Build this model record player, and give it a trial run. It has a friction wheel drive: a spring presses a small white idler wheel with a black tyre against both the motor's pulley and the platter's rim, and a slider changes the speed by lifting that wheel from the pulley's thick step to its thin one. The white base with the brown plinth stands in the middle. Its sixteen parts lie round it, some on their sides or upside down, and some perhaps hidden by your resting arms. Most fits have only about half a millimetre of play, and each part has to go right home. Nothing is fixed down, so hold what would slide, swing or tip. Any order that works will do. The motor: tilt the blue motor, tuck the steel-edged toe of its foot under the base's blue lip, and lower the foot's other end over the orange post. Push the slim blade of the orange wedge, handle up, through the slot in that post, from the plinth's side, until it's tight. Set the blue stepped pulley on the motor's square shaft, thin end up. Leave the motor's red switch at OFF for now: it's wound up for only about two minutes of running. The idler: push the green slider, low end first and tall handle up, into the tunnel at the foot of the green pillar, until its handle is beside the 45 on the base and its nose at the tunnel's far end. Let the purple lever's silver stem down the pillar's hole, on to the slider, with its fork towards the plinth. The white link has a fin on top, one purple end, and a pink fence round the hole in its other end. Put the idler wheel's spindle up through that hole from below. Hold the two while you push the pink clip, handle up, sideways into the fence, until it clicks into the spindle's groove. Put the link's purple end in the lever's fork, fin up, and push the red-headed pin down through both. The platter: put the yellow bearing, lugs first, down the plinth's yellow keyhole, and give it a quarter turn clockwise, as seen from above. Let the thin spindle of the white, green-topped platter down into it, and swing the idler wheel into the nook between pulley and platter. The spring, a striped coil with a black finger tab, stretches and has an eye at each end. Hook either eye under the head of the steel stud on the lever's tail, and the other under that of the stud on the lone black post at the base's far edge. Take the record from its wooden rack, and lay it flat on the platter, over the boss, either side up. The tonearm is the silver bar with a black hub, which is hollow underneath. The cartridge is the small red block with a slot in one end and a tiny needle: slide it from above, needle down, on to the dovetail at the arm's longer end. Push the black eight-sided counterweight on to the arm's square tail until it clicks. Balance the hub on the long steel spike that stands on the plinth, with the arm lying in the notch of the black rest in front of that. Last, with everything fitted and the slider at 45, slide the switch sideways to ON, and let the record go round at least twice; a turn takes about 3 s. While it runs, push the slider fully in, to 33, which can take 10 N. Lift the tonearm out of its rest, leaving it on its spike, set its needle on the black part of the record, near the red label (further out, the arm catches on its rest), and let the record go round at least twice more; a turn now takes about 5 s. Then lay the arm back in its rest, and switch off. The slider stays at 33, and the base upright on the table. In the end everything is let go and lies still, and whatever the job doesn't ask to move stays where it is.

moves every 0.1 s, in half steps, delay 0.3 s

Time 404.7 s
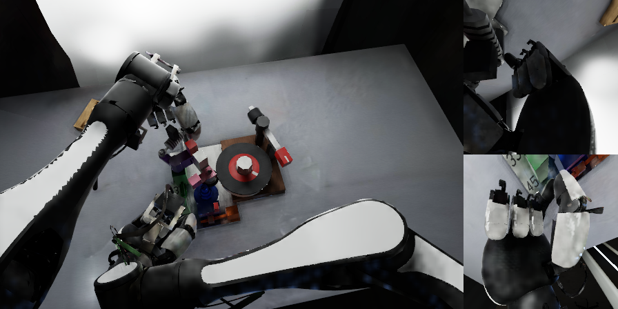C565 R481648284575562524566430475000 L478641332575566498458550576039

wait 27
L501502496
L501502492
L502502488
L502502488
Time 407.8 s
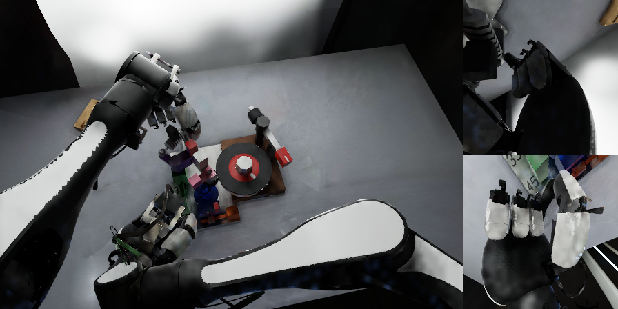C565 R481648284575562524566430475000 L478641332575566498458550576039

L502502488
L500502488
L500504486
L500504484
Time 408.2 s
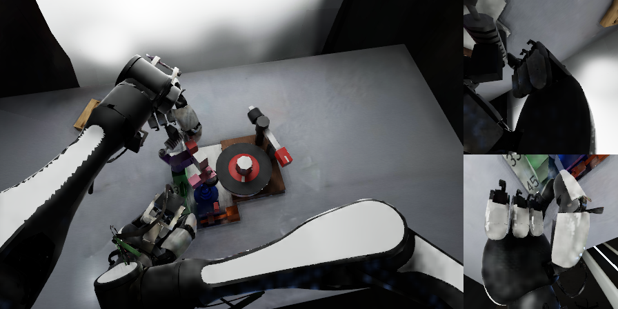C565 R481648284575562524566430475000 L479641331575566499458549576039

L500500500500500500500
hold
hold
hold
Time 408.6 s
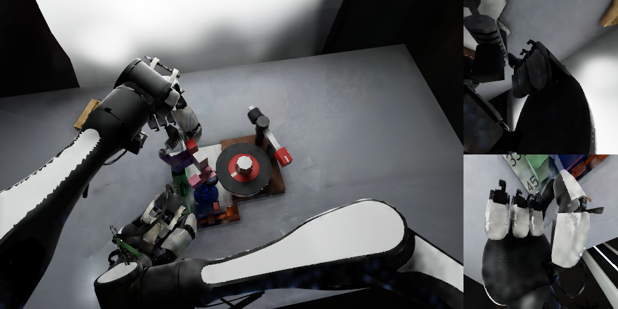C565 R481648284575562524566430475000 L479641330575566500458548577040

R497500508
R496498516
R496498514
R498500514
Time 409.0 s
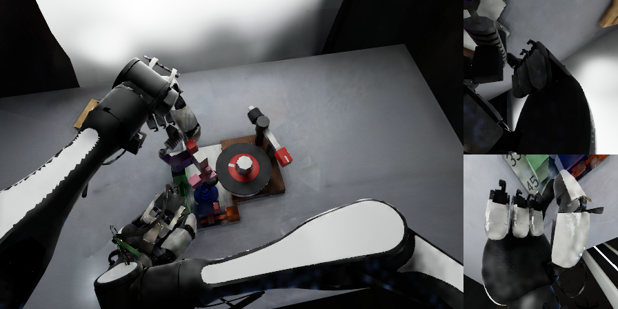C565 R481648284575562524566430475000 L478641330575566500458548577040

R496502514
R495502517
R495500519
R495500521
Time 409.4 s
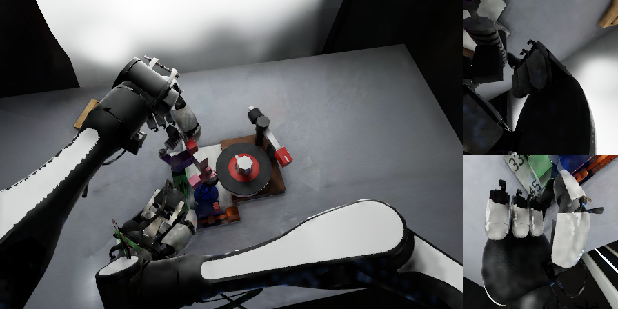C565 R481648286575561524566429475000 L478641330575566500458548577040

R495498521
R492498523
R492496529504500501500
R491496531
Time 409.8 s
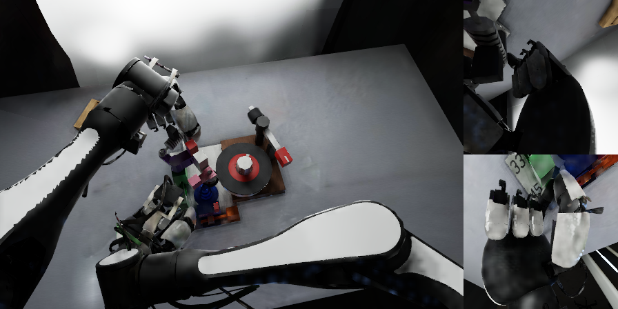C565 R480649288576561523565428476000 L478641330575566500458548577040

R491496531
R493496531
R493496531
R493494531
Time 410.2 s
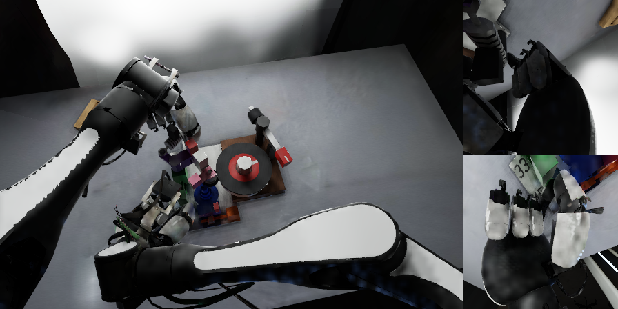C565 R479650290576561523565428476000 L478641330575566500458548577040

R494494529
R493494531
R493494533506498503500
R493494533506498503500
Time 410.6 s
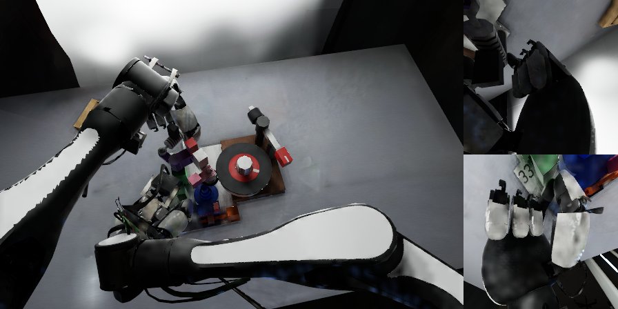C565 R479650292576561522565427476000 L478641330575566500458548577040

R493492535508498503500
R495494536508498503500
R498494528
R498494526
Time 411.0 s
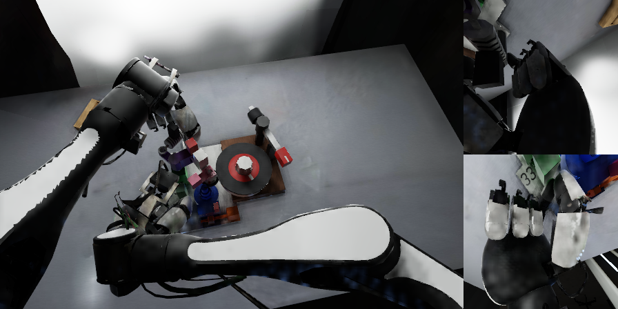C565 R478650294576561522565427477000 L478641330575566500458548577040

R498494524
R500496516
R500496514
R500494514
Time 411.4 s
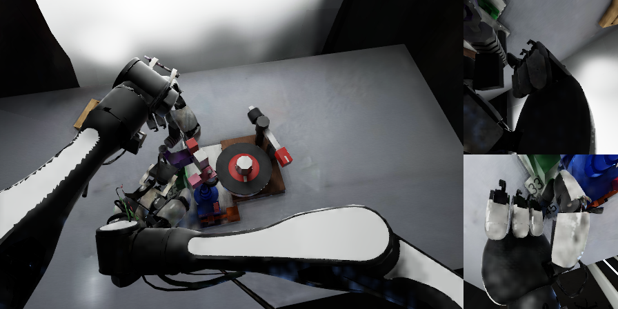C565 R477650298576561524565428476000 L478641330575566500458548577040

R500494514
R500496514
R500496514
R500496514
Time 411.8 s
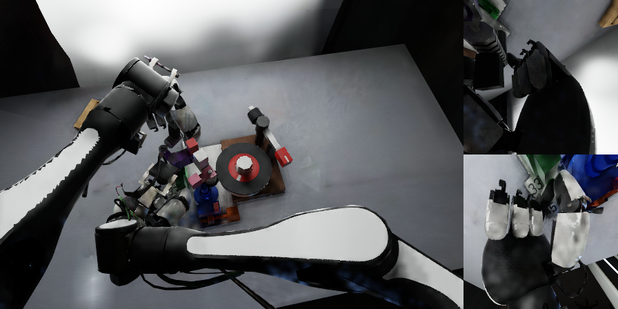C565 R477650298576561523565428476000 L478641330575566500458548577040

R500496512
R500496512
R500496512
R500496512
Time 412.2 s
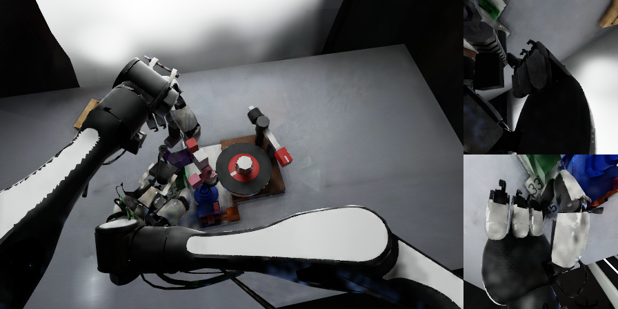C565 R477650298576561523565428476000 L478641330575566500458548577040

R500496512
R500496512
R500496512
R500496512
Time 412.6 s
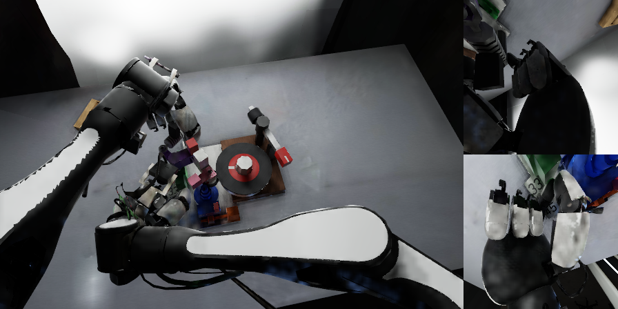C565 R477650298576561523565428476000 L478641330575566500458548577040

R500496512
R500496512
R500496510
R500496510
